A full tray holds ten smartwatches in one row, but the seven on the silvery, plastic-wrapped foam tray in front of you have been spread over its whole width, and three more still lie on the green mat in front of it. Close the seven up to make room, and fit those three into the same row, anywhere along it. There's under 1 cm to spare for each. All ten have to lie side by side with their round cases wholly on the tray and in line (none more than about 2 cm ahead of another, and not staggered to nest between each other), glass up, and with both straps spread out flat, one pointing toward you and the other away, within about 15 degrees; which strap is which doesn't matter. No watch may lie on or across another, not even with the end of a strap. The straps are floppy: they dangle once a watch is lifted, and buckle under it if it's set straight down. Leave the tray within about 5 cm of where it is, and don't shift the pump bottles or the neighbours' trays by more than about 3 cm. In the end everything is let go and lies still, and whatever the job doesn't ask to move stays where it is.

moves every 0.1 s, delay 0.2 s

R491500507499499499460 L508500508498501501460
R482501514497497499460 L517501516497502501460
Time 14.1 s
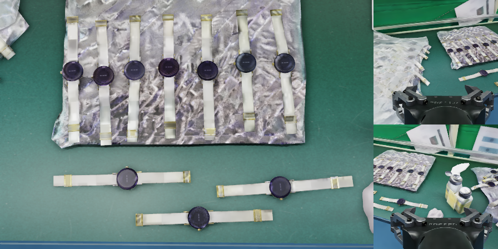C577 R583670249480560577596498527102e578628104 L414673248522561576596499473102e411621103

R468499527496495498460e557498529 L529499532496503502460
R462501536495495497475e607465551 L534502542494503502476e395475561
R457505538494492497487 L537504546494506503488
R461512538493491496495e602454601 L532510545493506504500e412471604
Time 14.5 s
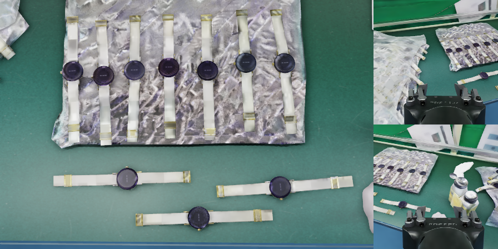C577 R576670257479564574596498528057e593627114 L421673258522565572596499472057e396622115

R468513541494491495500e569468608 L524512548493505504500e439478606
R473512544494493495500 L519514549493504504500
R477512548495494495500 L515516551494503504500
R477512551495494495500e510489595 L515518552493503504500e493493588
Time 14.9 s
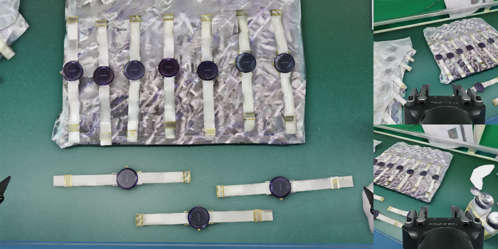C577 R561674274474571565592499538048e630613149 L435676277524573564594499465049e364612154

R479516554494494495500e502484595 L513522554493503504500e500488588
R480519559494494495500e495477598 L511525559492503505500e507482591
R482524565493494494500e486477599 L509531562492503505500e515482590
R483526568493494493500e478477597 L509536564492504506500e523482588
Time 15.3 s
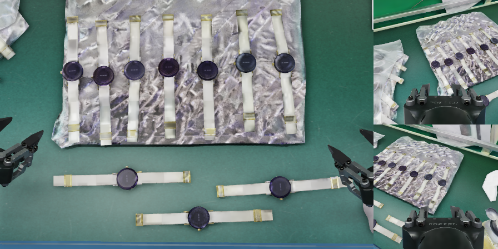C577 R551679289471576558589500545048e634610180 L443682294525578557592499461049e363610186

R485529567494493493500e471480589 L505538556492503506500e527485576
R488530560495494493500e467485572 L499536544493502506500
R492532544495496495500 L497530525494501504500
R492532534495496496500 L498522515496501503500
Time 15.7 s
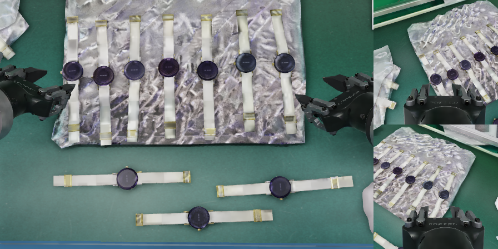C577 R543690311471583547585500553048e627605212 L450695315524585547590499455049e371606216

R496527523495497497500e475494533 L496512507
R497519516496497497500e480490526 L497504502
R502509509499498498500 L498501500e500487506
R502503504 Le500488506
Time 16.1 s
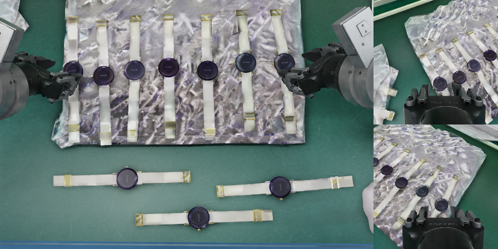C577 R539702322471588539581501559048e616603229 L450703320522588542589500454049e377604225

R502501501
hold
hold
hold
